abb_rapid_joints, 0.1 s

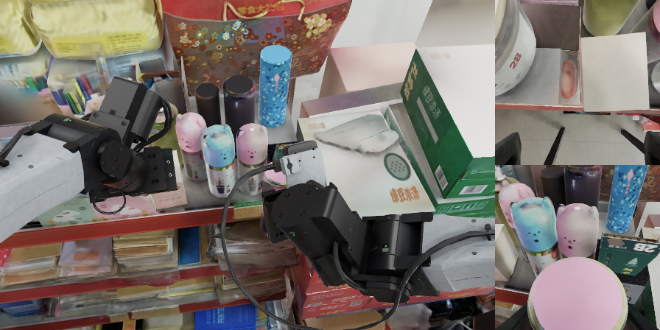R joints 63 79 41 3 46 26, 270 -47 181, 90 18 -39, 20 -98 0, 49. L joints -28 86 65 -43 -14 -28, 333 178 146, 48 2 -87, 5 -100 0, 83. Camera -62 48 670, 61 -8 -79, -13 -99 0
T_ROB_R: MoveAbsJ [63.2,78.5,41.4,3.1,46.4,26.3], vmax, fine, tool0;
T_ROB_R: g_MoveTo 48.7;
T_ROB_L: MoveAbsJ [-28.2,86.5,65.1,-43.2,-14.3,-27.9], vmax, fine, tool0;
T_ROB_L: g_MoveTo 82.9;

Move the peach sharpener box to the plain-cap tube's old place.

T_ROB_R: MoveAbsJ [60.4,68.9,35.3,4.8,36.3,17.3], vmax, fine, tool0;
T_ROB_R: g_MoveTo 37.5;
T_ROB_L: MoveAbsJ [-32.3,95.2,71.4,-42.7,-18.4,-34.7], vmax, fine, tool0;
T_ROB_L: g_MoveTo 82.3;
